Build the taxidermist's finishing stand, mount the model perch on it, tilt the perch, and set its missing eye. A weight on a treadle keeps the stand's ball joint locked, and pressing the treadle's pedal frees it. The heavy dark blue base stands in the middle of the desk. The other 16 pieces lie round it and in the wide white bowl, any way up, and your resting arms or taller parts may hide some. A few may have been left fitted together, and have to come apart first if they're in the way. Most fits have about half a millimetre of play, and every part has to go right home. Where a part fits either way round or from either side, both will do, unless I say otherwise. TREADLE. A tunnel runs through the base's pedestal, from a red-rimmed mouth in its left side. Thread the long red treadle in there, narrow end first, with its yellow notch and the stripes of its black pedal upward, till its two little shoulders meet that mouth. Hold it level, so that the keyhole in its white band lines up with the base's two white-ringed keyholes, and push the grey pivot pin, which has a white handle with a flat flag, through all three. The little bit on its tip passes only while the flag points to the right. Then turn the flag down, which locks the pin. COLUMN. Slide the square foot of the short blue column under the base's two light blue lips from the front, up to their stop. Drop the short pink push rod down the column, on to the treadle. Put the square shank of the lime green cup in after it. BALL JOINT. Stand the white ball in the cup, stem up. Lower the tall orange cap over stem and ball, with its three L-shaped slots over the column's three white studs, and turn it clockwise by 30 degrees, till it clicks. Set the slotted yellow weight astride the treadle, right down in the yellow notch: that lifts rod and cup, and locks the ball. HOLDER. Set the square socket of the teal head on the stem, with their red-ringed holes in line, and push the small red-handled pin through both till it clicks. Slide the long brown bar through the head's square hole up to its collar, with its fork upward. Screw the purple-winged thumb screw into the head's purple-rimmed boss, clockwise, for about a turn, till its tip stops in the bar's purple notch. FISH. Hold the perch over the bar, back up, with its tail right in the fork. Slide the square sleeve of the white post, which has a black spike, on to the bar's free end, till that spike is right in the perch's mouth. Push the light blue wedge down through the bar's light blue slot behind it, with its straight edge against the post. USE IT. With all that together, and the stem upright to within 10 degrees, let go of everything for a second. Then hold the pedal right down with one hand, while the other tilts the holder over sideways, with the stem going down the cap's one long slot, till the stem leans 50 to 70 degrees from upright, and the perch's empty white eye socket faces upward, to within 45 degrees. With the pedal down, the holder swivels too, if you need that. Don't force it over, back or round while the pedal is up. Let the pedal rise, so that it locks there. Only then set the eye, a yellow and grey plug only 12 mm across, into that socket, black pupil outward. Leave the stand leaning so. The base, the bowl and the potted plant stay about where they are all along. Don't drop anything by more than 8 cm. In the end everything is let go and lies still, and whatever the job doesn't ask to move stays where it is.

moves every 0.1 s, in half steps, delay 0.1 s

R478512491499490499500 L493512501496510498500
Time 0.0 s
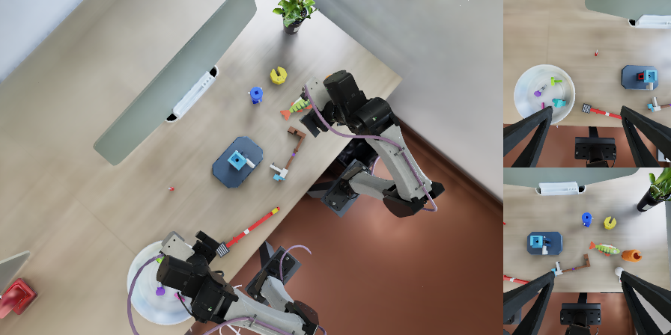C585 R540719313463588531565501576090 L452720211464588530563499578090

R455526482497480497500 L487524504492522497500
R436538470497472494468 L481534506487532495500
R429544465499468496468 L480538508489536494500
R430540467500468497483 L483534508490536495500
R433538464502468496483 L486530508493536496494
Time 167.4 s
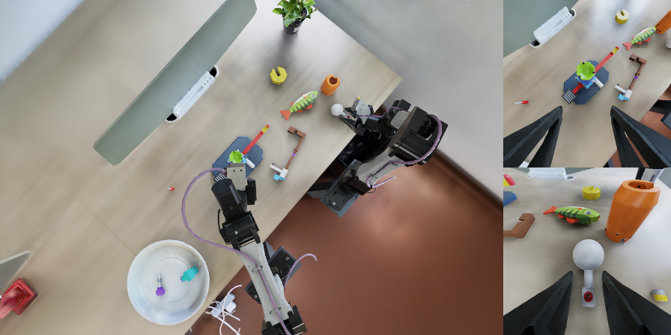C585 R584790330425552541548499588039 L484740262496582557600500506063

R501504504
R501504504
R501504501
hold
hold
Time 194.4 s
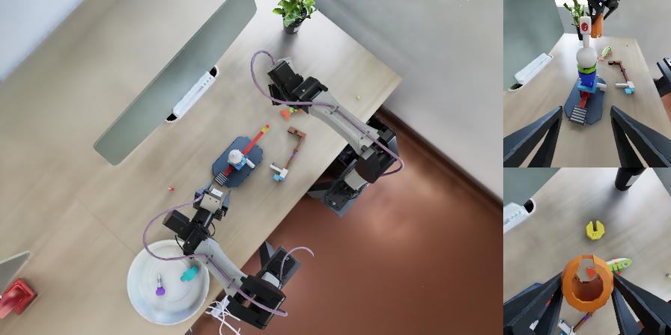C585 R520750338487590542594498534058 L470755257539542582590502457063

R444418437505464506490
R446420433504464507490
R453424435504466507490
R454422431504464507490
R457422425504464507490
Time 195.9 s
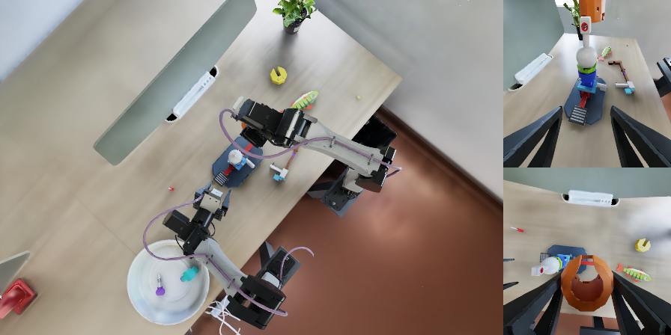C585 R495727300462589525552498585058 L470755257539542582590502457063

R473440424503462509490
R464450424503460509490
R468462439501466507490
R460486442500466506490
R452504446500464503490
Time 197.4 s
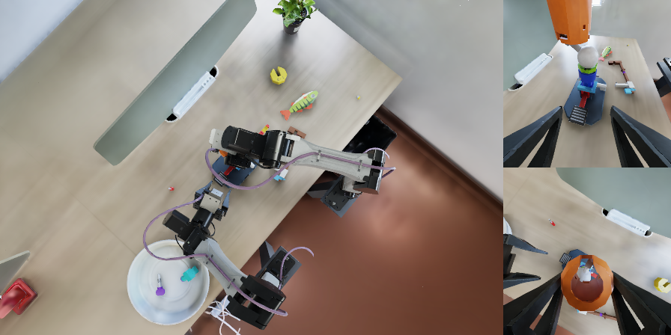C585 R478731285447584514520497598058 L470755257539542582590502457063

R530524477493496490490
R532528476492496488490
R532524476491496487490
R535520476491496487490
R538516473489496485490
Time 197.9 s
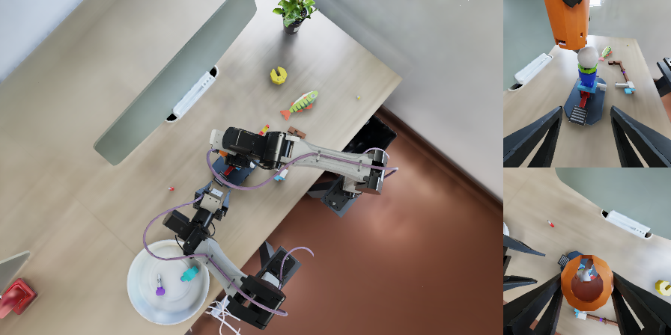C585 R477733286445582515520496598058 L470755257539542582590502457063

R538516473489496485490
R538514473489496485490
R538514473489496485490
R536516474489496485490
R533518474491496484490
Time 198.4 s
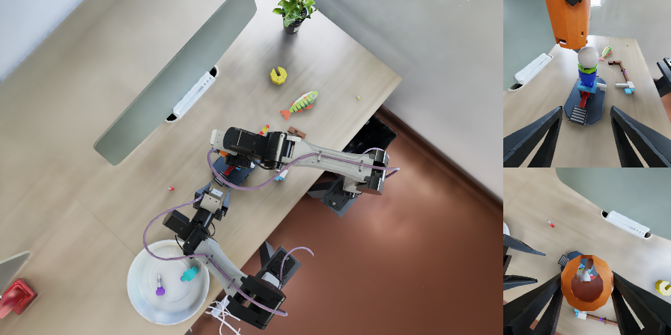C585 R478732285444582514520496598058 L470755257539542582590502457063

R530522477491496484490
R529526481492498483490
R527526483492498483490
R527528483492498483490
R527528483492498483490
R525524485493498484490
R522522488495500486490
R519518491495500489490
R516516491496500490490
R513512493496500490490
R510510496496500493490
R509506497497500494490
R504504499499500496490
R503500500499500499490
R500496503
R497492503
R496486504
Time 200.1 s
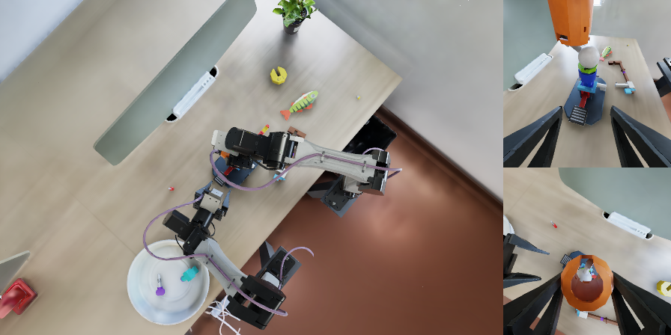C585 R478731284443581513519498598058 L470755257539542582590502457063

R494482508
R490482512
R487474518
R484464521506504503490
R482452522507504504490
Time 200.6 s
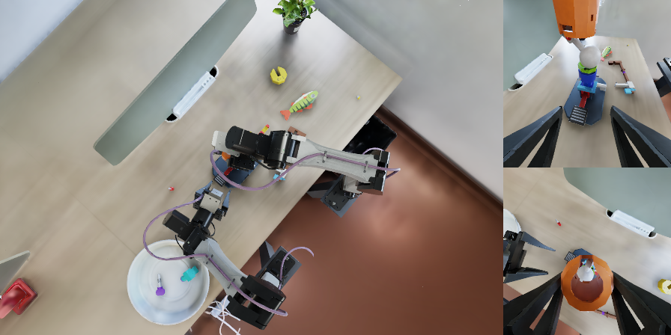C585 R480728283445583509517500599058 L470755257539542582590502457063

R481444523508504506490
R494438538508508506490
R509434554508514509490
R526446566508516509490
R530456576508518509490
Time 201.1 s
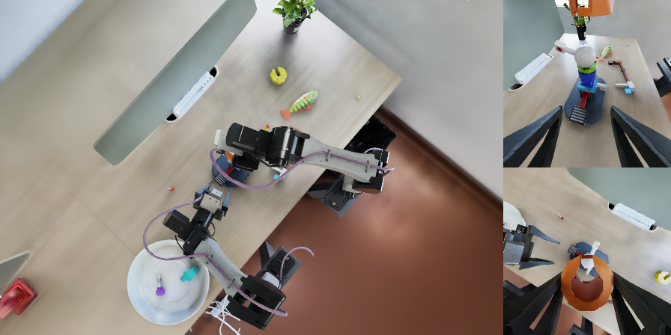C585 R485722282452588506518503598058 L470755257539542582590502457063

R529458572511518512490
R511452556514512517490
R504452548515508519490
R500458550516508518490
R500464552515508516490
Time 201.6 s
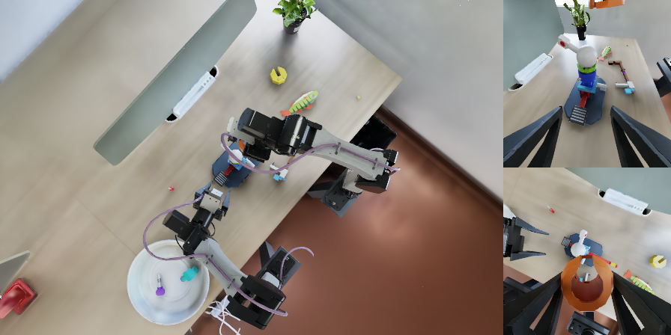C585 R494721289457590506526505597058 L470755257539542582590502457063

R497464552516508518490
R491462549516506518490
R490460548518506519490
R489460546518506519490
R490460548518506519490
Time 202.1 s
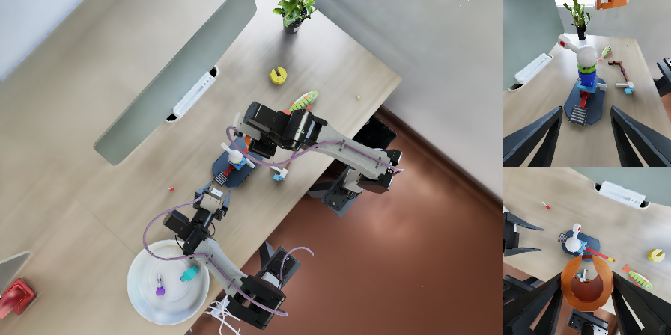C585 R498722291460591506528506596058 L470755257539542582590502457063

R489460546518506519490
R483460543518506519490
R479462542519506518490
R475462540521504519490
R472462540519504520490
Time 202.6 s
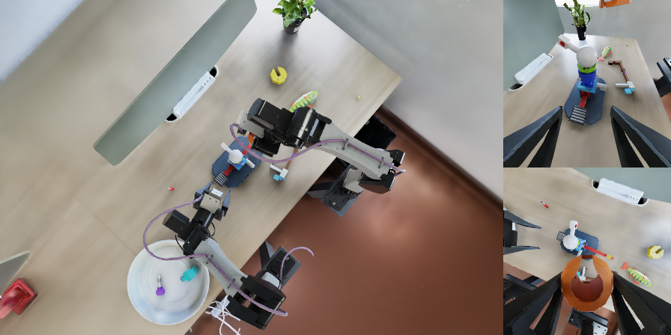C585 R501722292461592506529507595058 L470755257539542582590502457063

R472462540519504520490
R472460540520504522490
R472462540519504520490
R473464533518504519490
R475470526515502516490
R480476516511502512490
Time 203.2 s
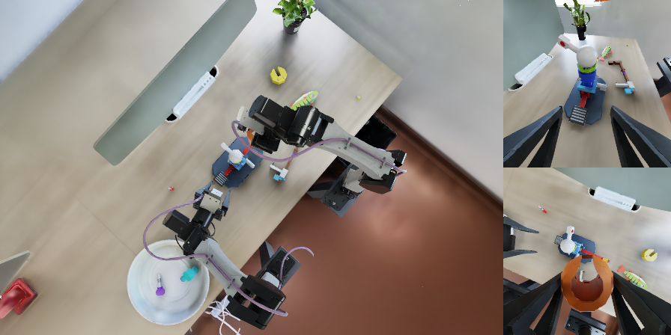C585 R499720295457589510530503595058 L470755257539542582590502457063

R485484511505502509490
R493492504
hold
hold
hold
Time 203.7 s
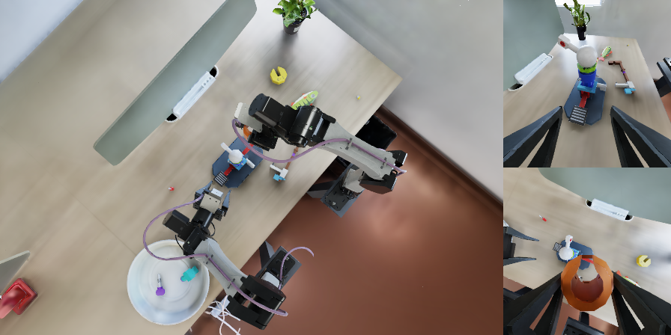C585 R497717297452587514530501595058 L470755257539542582590502457063

hold
R501504499
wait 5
L501496507493496490500
L502490517487490480500
L501482524480482472500
L499478531476478468500
L497476532473472465500
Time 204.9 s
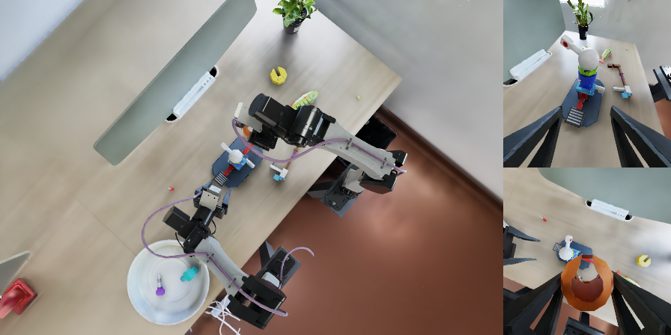C585 R497717297452587514531501595058 L471754259539544581591490461063

L495472532473470465500
L493468534473468465488
L490466534473466465488
L492466532474466464484
L495468532474464464490
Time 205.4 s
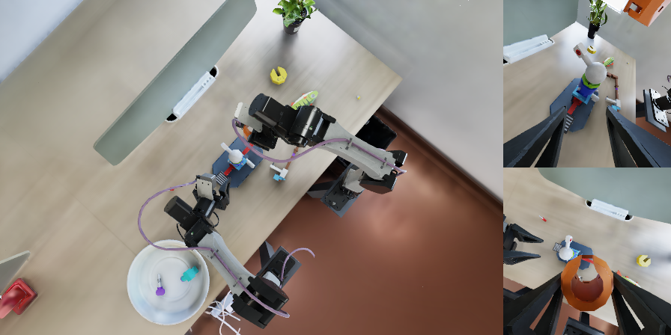C585 R497717297452587514531501595058 L471750265537549579591462482047

L497468532477464464489
L497466532477462464494
L496464537479462465500
L493460539481462465500
L496470539487468474500
